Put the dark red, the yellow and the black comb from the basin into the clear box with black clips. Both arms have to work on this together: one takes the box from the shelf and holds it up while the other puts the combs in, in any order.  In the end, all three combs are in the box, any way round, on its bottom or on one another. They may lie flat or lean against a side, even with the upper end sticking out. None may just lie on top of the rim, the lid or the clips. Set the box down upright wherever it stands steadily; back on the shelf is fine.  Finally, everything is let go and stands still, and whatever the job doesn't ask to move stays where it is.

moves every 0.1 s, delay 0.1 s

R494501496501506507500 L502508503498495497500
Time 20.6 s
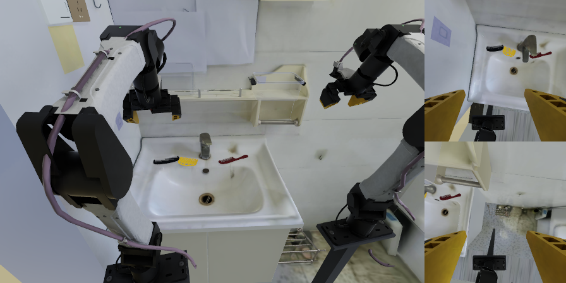C532 R608569417491589545598500519094 L458567386489588547598501520094

R488502492502512513500 L504515506496491494500
R479499490508521523500 L507532513494484488500
R472493489513526529500 L511543520492479484500
R469491488517529533500 L514558524492475478495
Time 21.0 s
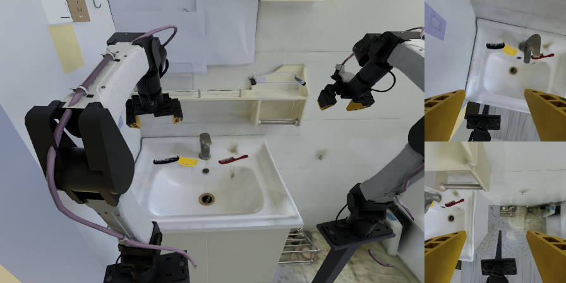C532 R604571415486584553599514504094 L459575389491591540595496531094

R470492490518531535500 L515566526492472474495
R472493492518531536500 L514572524492472472493
R477494493518532535500 L512572523493472470495
R483493496517532532500 L512572524494472470493
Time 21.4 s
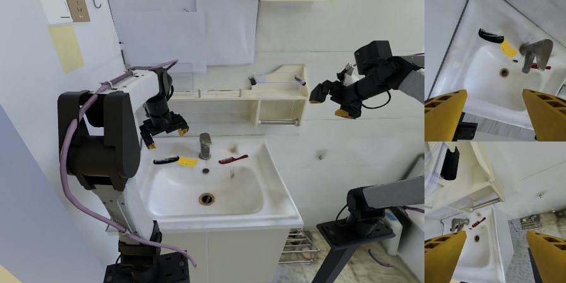C532 R591568413476560576587548489094 L462599400504594534581477554086

R489493498516532530500 L512571525494471469495
R494491500516532528500 L512568531493470471492
R496494501515532526500 L512566536492469472494
R497493502516533526500 L512553540490471476495
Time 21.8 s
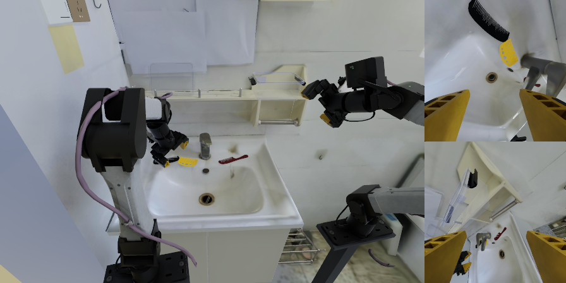C532 R582566411479538590566574484094 L465623412519592535554460574076

R497492502517533526500 L511542539487473480500
R495492503517535527500 L510522542489477486500
R492495504517535527500 L509505546493481490500
R489496504516534526500 L510500540491485493500
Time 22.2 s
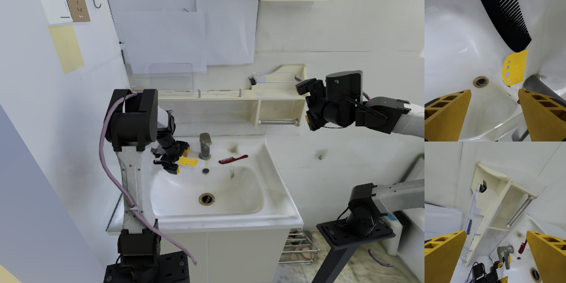C532 R572562412494516598535593487094 L467637423525593526529467590074

R488496502516532525500 L511502536489487495500
R491492501514526524500 L511504527489491496500
R493494499511520520500 L510505520490494497500
R500495497506513512500 L506501513495496498500
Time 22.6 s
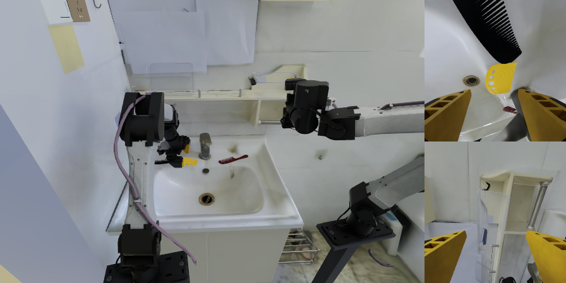C532 R564560415514503599507600496094 L469639430526595516520479596074

R504500496502508503500 L505499511499497498500
R505500497500504500500 L505497507
R502500497 L505497507
R501501498 L505498506
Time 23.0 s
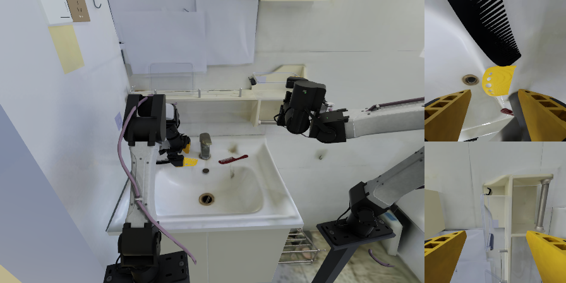C532 R565560414522500598499600500094 L469640431526596513517482597074

R500499498 L505498506
L505498505
L503499503
L502500501
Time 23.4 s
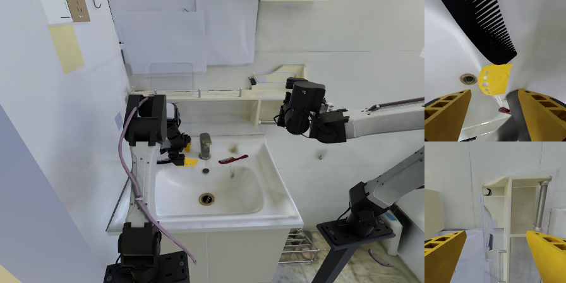C532 R565560414522500597499600500094 L470639433527595514516481597074

hold
hold
hold
R498497508500496500500 L501505502496500500500
R496496516500492500500 L503510503492499500500
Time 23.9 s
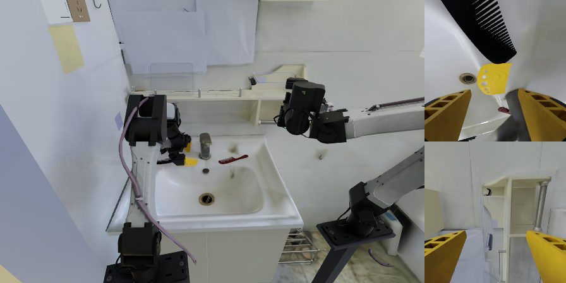C532 R565560414522501597501600499094 L470639433527596512516483597074

R496494524501489501500 L503515501491499500500
R497491530502487503500 L503517498492498500500
R498491532502485503500 L501514497495499500500
R499491532502484503500 L500511499
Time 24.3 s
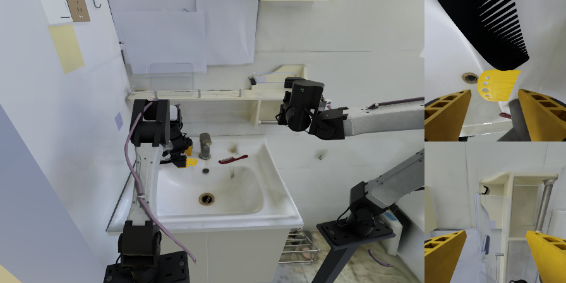C532 R566561422516502599503600498094 L471645432527596503515493599074

R500491531502484503500 L500506500
R502491529502485502500 L500506499
R505491525502488502500 L500506499
R508491521502490502500 L499506498
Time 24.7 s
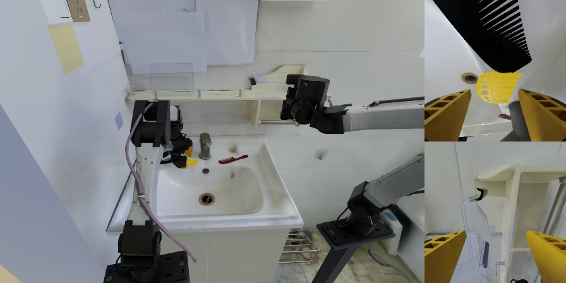C532 R570561432506502600502600498094 L471645433528596503515493599074

R504491513502493502500 L499505498
R500490507502494503500 L499505498
R497490503502495503500 L499505498
R500490502502497503500 L499505498
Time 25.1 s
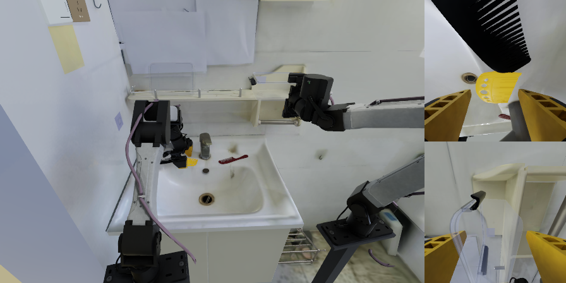C532 R570562435501503600503600497094 L471645433528596503515493599074

R501489502503498503494 L499505498499500500494
R502489501503499503494 L499504497499500500494
R502489501502500503489 L499504497499500500489
R501489500502500503489 L499504497499500500489
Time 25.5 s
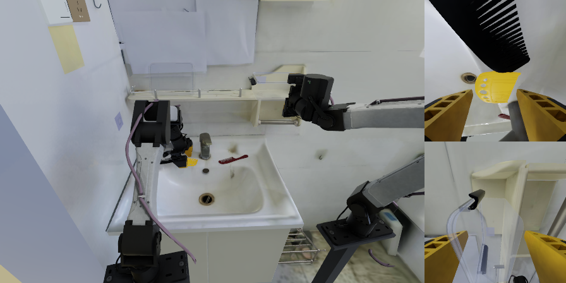C532 R570561435500503600502600497085 L471645433528596504515492599065

R501490500502500503489 L498503495498500501489
R501494500501500502489 L498502493497500501489
R501493500501500501489 L498496495501500501489
R501490500501500501489 L499490499506500501489
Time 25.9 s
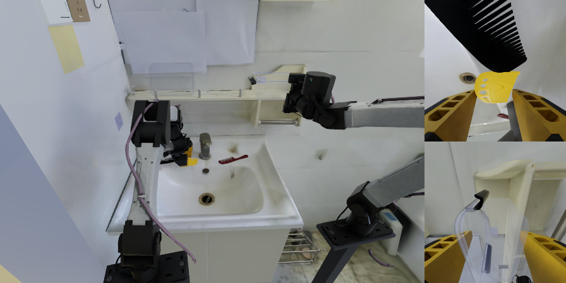C532 R570560436499502600501600498074 L472645434528596504515491599055

R500489500501500501489 L499491498505500501494
R501490499501501501494 L499491496503500501494
R501492499501501501494 L499491497502500501494
R501494499501501501494 L499491497502500501504
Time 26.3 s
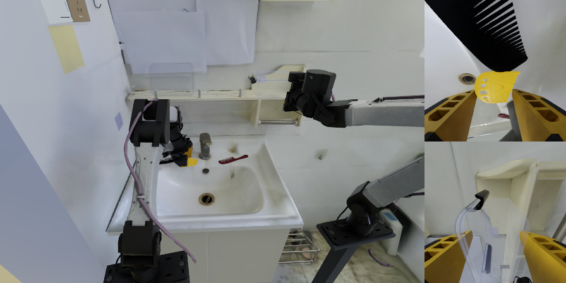C532 R570558436499502600501600498074 L472645433528596507515488598055

R501494499501500501504 L499491498
R501494499 L499491498
R501495499 L499491499
R500496499 L499491501
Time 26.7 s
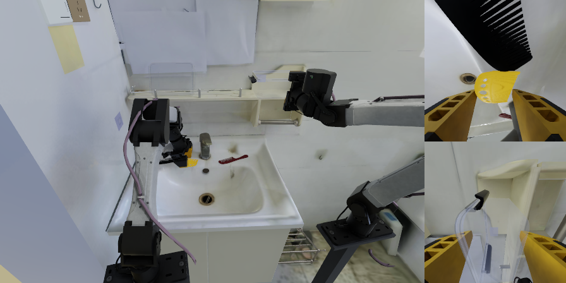C532 R570557436499501600501600499074 L472645432528596506515489598055

L499491503
L499491504
L500491504
L500492504
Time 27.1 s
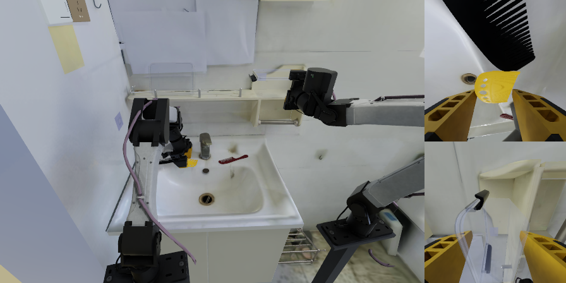C532 R570557436499501600501600499074 L471644432527596507515489598055

L501493504
L501495503
L501497502
L501498502
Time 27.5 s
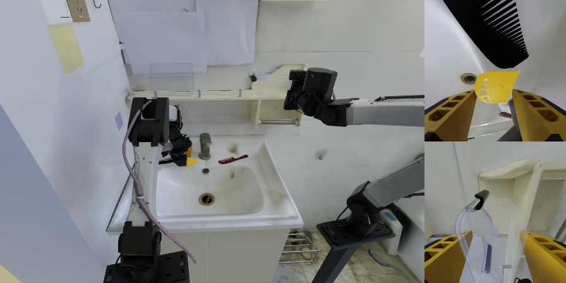C532 R570557436499501600501600499074 L471643432527596508515488598055

L501498502
L500498502
L500498502
L500498502
L500498502
L500498502
L500498502
L500499502
L500498502
R501495491501501501500 L501498502
R501489482 L500499502
R495488463501498502500
R490491449500496501500
R480505442499493500500
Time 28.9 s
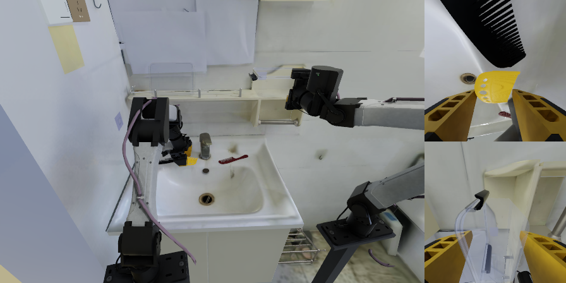C532 R568552425494500600499600500074 L471643433527596508515487598055

R473522442498492497500
R459546450496490493500
R450559456495489490500
R444565464496488489500
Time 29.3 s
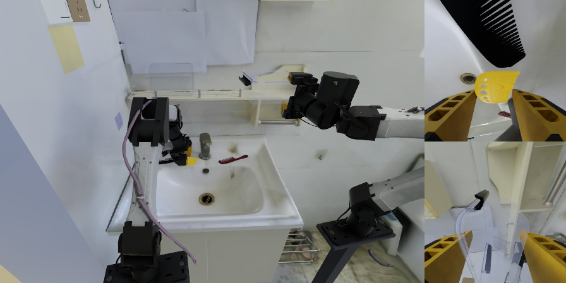C532 R554555405476498597496600501074 L471643433527596508515487598055

R441569469498487490500
R439575475498485490500
R438579477498484488500
R441576479499482490500 L499497491502501499500
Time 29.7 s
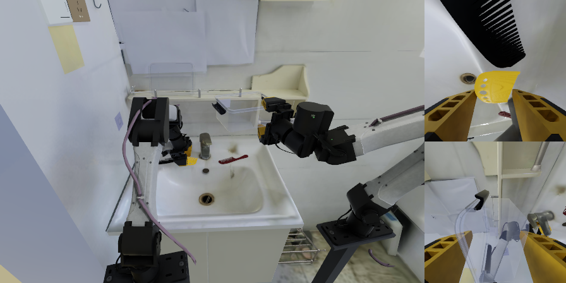C532 R534572396462500592498600500074 L471643433527596508515487598055

R441575478499480492500 L498494482504502498500
R445576478499480491500 L495490473507503498500
R447575477500479491500 L492490471510505497500
R450574475500479492500 L484486471514506497500
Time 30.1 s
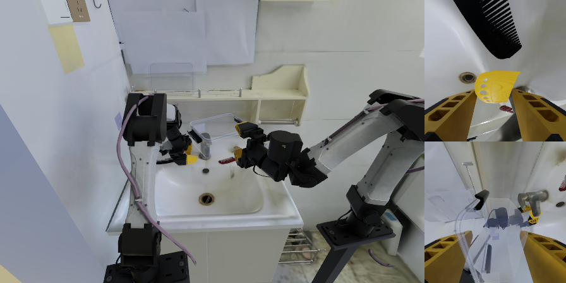C532 R515590391446500584498600499074 L471637430529594521517474595055

R451571474500479493500 L477482471516508498500
R452565473500479495500 L472469472514509501500
R452558472500479497500 L470460474512511503500
R459551474501481498500 L474457477506511506500
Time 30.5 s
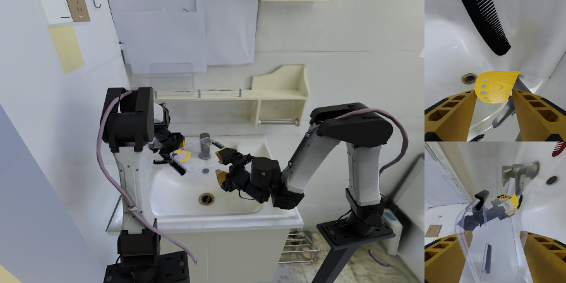C532 R499610385431501572500600499074 L463624424530588538523455586055

R465547476501483498500 L478461476499511509500
R474538482501487498500 L485463475492511512500
R480532486501490498500 L486459476491510515500
R490522489500493498500 L493462465488510518500
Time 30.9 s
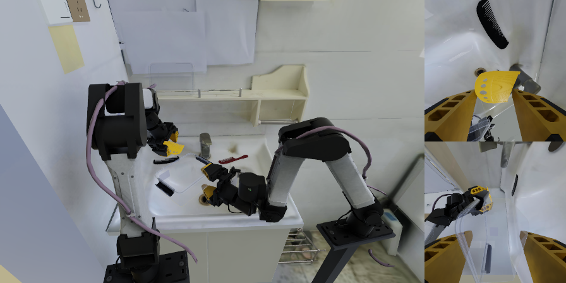C532 R490620381423500564499600499074 L459611415528592528533463587055

R496517492500496497500 L501467455485511520500
R500513493500497497500 L514482442484512520500
R501513494500498497500 L520494435485511519500
R502514494500498496500 L520508437488509516500
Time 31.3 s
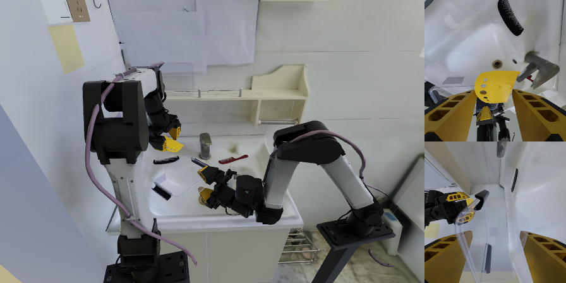C532 R488621380421499561498600499074 L465598396514599510551484585055

R502514494500498496500 L517519439489506514500
R502512495500498497500 L511526452491504511500
R502510496 L508527460492502509500
R503506498 L503529472493501507500
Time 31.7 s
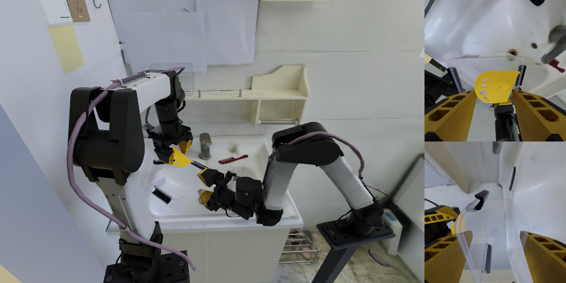C532 R488624379420501560500600499074 L472601379505600503560494580055

R503504499 L501531478494500506500
R503503500 L498536485494499505500
R503503500 L496539487494499505500
R502502500 L495541492494499505500
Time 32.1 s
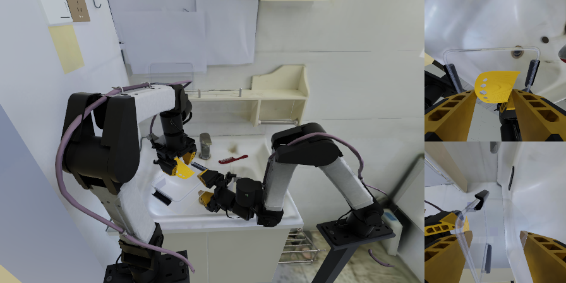C532 R488624378420501560501600499074 L474609376503600503560496580055

L495541494494499504500
L495539495495499504500
L495539493493499504500
L494537493493499504500
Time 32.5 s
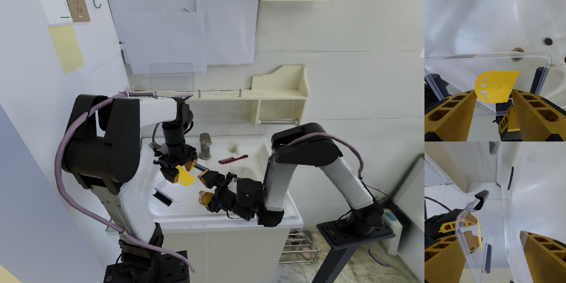C532 R488625378420501560501600499074 L474617378504600506560493579055

L494535493493499504500
L494528491493499504500
L494522489492499505500
L494518489493499504500
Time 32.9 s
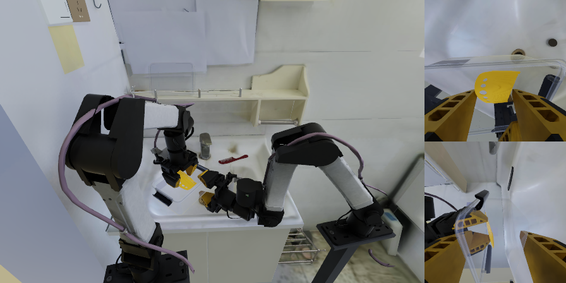C532 R488625378420501560501600499074 L474621379504600506560493579055

L494517489493499504500
L494517489493499504500
L494517489493499504500
L495514491494499504500
L497508495496500502500
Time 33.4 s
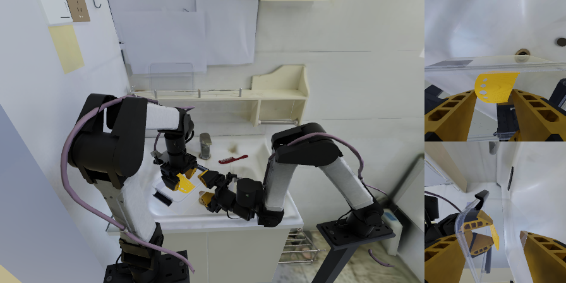C532 R488625378420501560501600499074 L473625377501600501560498580055

L498503498
L499501498
hold
hold
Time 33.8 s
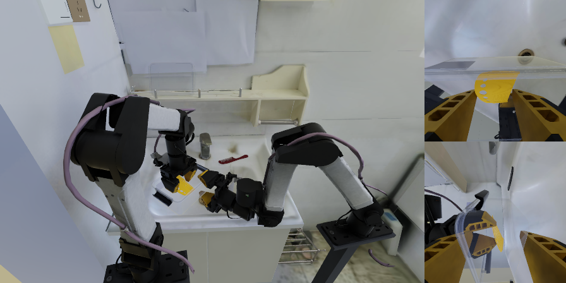C532 R488625378420501560501600499074 L473626377500600500560499580055

L500500499500500500514
L500500500500500500508
hold
hold
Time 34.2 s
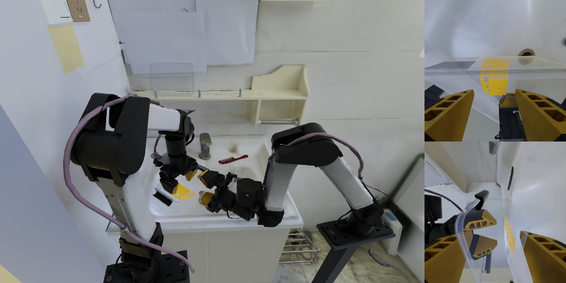C532 R488625378420501560501600499074 L473626376500600500560500580063

hold
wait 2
L501490503502500500500
L501481506503500500500
L502466508504501499500
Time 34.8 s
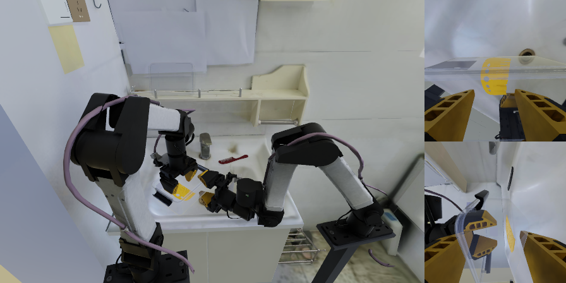C532 R488625378420501560501600499074 L473625375500600498560502580063

L503452512506502499500
L498451514507508498500
L494455516508514497500
L485464525510525496500
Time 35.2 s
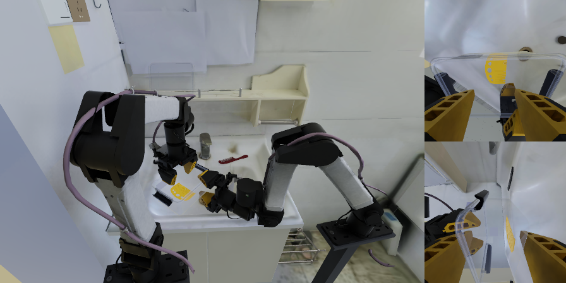C532 R488625378420501560501600499074 L472613377500600498564501577063

L477469533511533495500
L472477540513540495500
L472487543514546495500
L474500544514549496500
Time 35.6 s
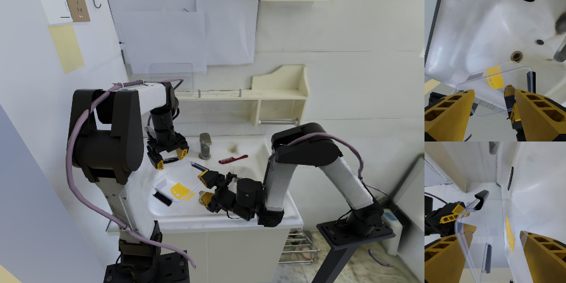C532 R488625378420501560501600499074 L462607387503600508584493554063

L477506546516550497500
L482514544517550499495
L485520542519550501495
L490527538518550503500
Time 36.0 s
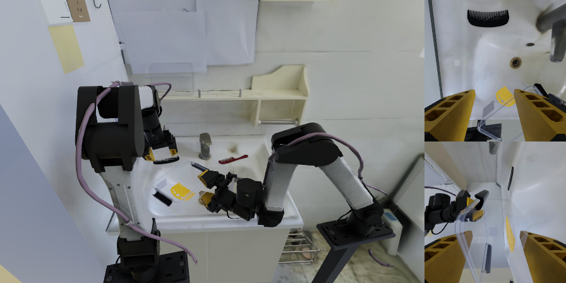C532 R488625378420501560501600499074 L453612403510597523599488510059

L493536530516550505500
L497540528514550506500
L498538527514550507500
L499533529514550507500
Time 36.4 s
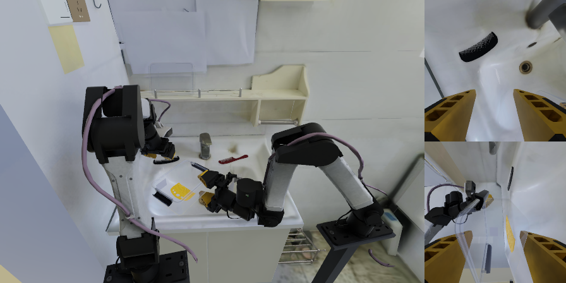C532 R488625378420501560501600499074 L450624413514594532595496469059

L500530529514550508500
L499523531512548507500
L498514537513547507500
L497504538512541505500
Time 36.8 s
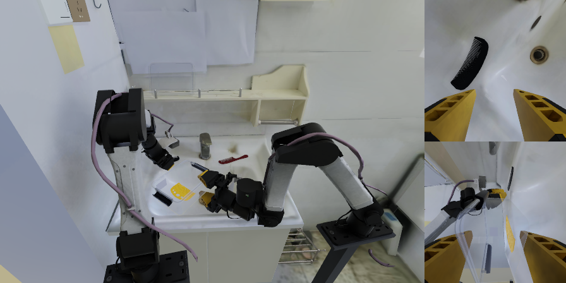C532 R488625378420501560501600499074 L449638421522593530566508426059

L497501533509537504500
L497500529507530502500
L496499528506526501500
L497500522503519499500
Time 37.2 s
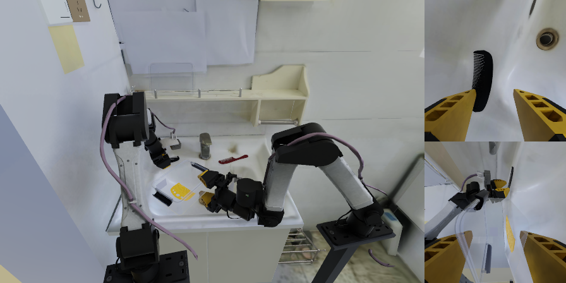C532 R488625378420501560501600499074 L448641429526594523539512409059

L498501518501515497500
L499498514501509497500
L500496511503505496500
L500493509504503496500
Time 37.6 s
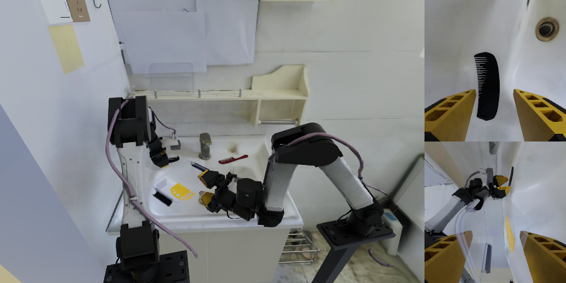C532 R488625378420501560501600499074 L447643432528594518528510405059

L500493509504502496500
L500493509504501496500
L500494508503500496500
L500496505502500497500
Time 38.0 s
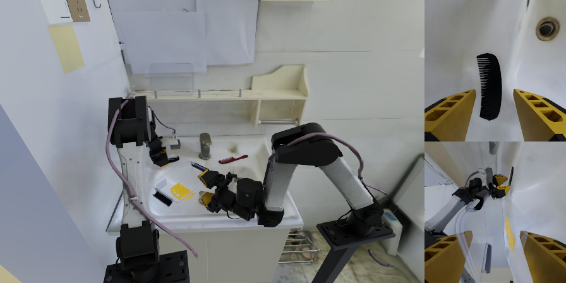C532 R488625378420501560501600499074 L447641433529594519527511404059

L501498503
L501499501
hold
hold
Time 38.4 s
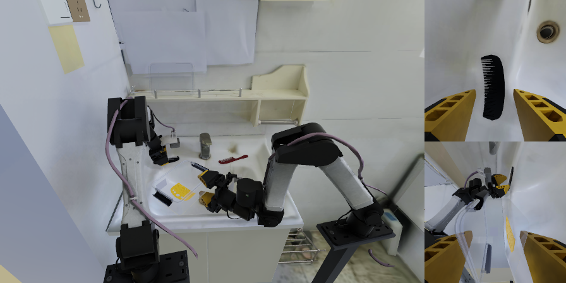C532 R488625378420501560501600499074 L447641434531593520527512405059

hold
hold
L501503502497500500500
L503506504494499500500
L504510503494500500500
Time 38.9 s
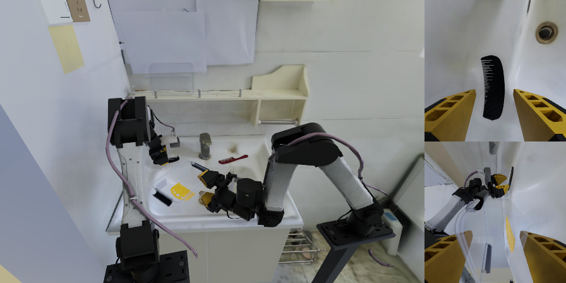C532 R488625378420501560501600499074 L447641434532593517527509404059

L506512499494500500500
L505512498496500501500
L504511499
L503508500
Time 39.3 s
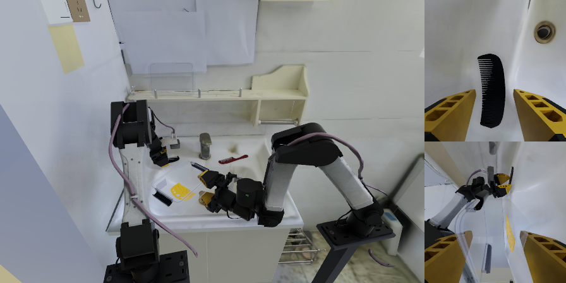C532 R488625378420501560501600499074 L447644434533593513527504404059

L504508499
L504507499
L504507499
L504507499498500501494
L504507499498500501494
L504507498498500501489
L504506497498500501489
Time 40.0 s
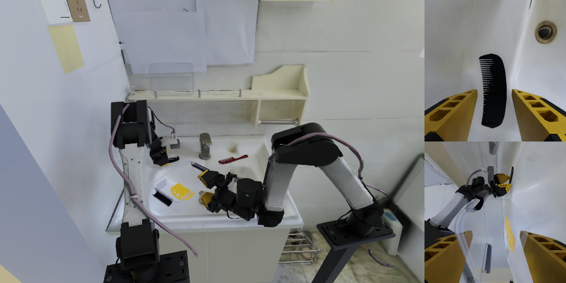C532 R488625378420501560501600499074 L447644434533593514528505404049

L504505495497500501489
L503504494497500500489
L502498496500500500489
L501492499504500501489
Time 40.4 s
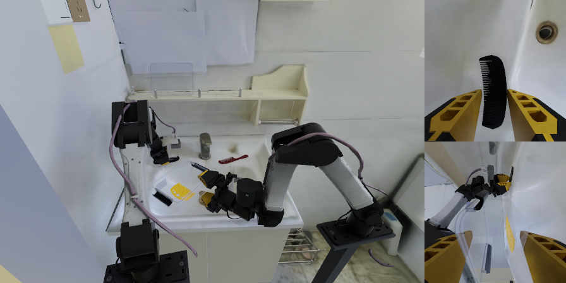C532 R488625378420501560501600499074 L448644435532594514528505404039

L501492498504500501494
L501493498503500500494
L501493498502500500494
L501493498502500500504
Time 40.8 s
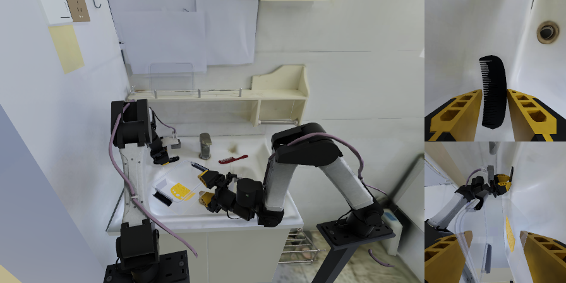C532 R488625378420501560501600499074 L448644434532594516528506404038

L501493498
L501493498
L501493499
L501493499
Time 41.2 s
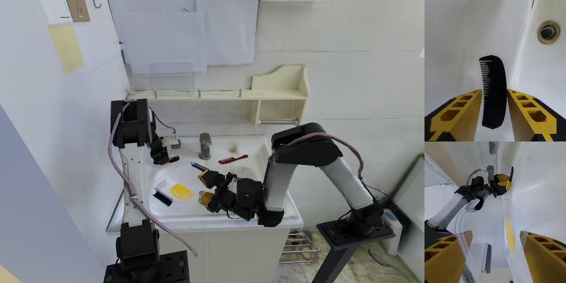C532 R488625378420501560501600499074 L448644434532593516528507404038

L500493500
L500493500
L499493501
L499493502
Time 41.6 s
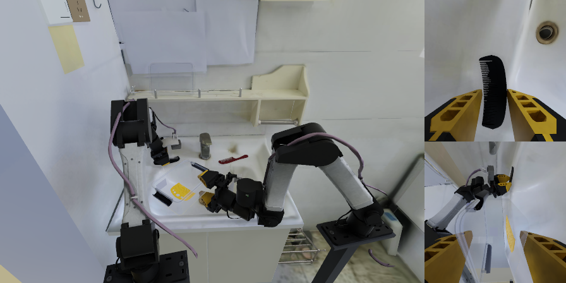C532 R488625378420501560501600499074 L448644434532593516528507404038

L499493503
L499493503
L499494503
L499495503
L499497502
L499499501
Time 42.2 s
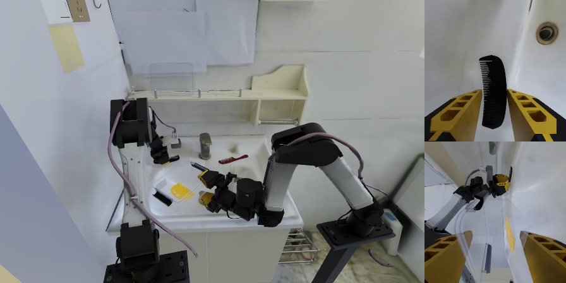C532 R488625378420501560501600499074 L448643434531593517528508404038

L499499502
L502495493501498499500
L505492484501496498500
L508487475503492497500
L509485473505489497500
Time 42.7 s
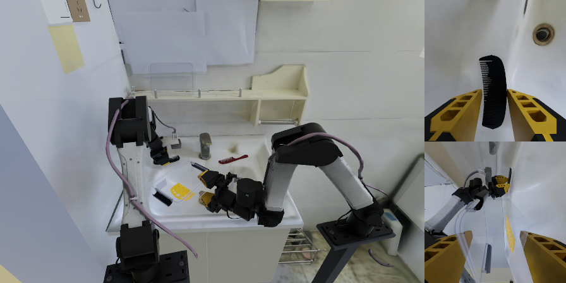C532 R488625378420501560501600499074 L449640430531593520531510405038

L510479469506485496500
L510475467506482495500
L510461464505480494500
L509449463503479493500
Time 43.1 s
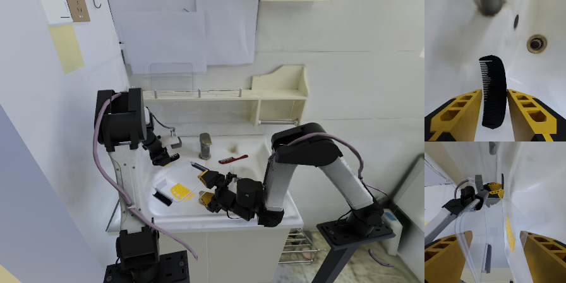C532 R488625378420501560501600499074 L452630419529589534545519413038

L509443463499480492500
L510444462494481492500
L516457456489481492500
L521464454488480493500
